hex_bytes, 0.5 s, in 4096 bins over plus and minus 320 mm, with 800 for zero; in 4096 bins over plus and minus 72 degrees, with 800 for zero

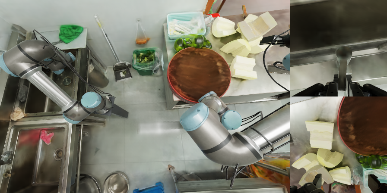R 585 550 406, 9 87 49, -99 1 15, 87. L -1120 901 540, -93 38 -4, -1 -14 -99, 18. Camera 980, -7 96 25, 100 7 0

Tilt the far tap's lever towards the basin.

80080080080080080000083F7FF7EB800800800FF1
